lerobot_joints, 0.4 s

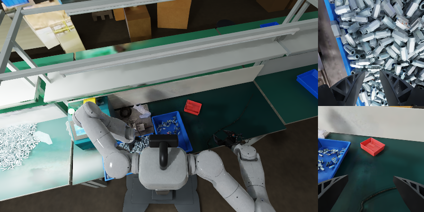R joints 5 50 -30 -121 51 8 34, 262 -407 221, 76 33 -56, 39 -92 -1, 80. L joints 154 52 -101 -129 -66 30 9, 244 234 68, 10 0 -100, -99 -5 -10, 35. Camera -166 8 1314, 52 2 -85, 1 -100 -1
{"right_j1.pos": 4.8, "right_j2.pos": 50.0, "right_j3.pos": -30.2, "right_j4.pos": -121.1, "right_j5.pos": 51.0, "right_j6.pos": 7.6, "right_j7.pos": 34.3, "right_grip.pos": 100, "left_j1.pos": 153.7, "left_j2.pos": 52.2, "left_j3.pos": -100.7, "left_j4.pos": -128.8, "left_j5.pos": -66.4, "left_j6.pos": 29.6, "left_j7.pos": 9.2, "left_grip.pos": 43}

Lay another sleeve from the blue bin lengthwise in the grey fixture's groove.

{"right_j1.pos": 4.8, "right_j2.pos": 50.0, "right_j3.pos": -30.2, "right_j4.pos": -121.1, "right_j5.pos": 51.0, "right_j6.pos": 7.6, "right_j7.pos": 34.3, "right_grip.pos": 100, "left_j1.pos": 160.2, "left_j2.pos": 50.3, "left_j3.pos": -100.9, "left_j4.pos": -130.1, "left_j5.pos": -65.1, "left_j6.pos": 30.8, "left_j7.pos": 21.7, "left_grip.pos": 44}
